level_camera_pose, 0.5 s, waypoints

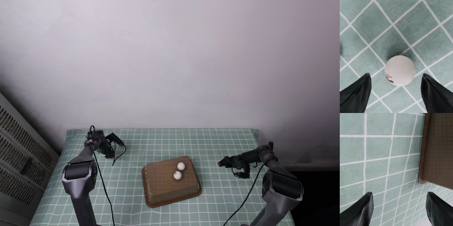R 313 851 416, -62 77 14, -78 -60 -17, 56. L -344 894 504, -3 99 15, 77 12 -63, 55. Camera 950, 2 73 68, 100 -2 0
R578713354438577514422440483056 L414723376497599515577512437055

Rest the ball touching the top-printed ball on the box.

L414732377497599515576512436056
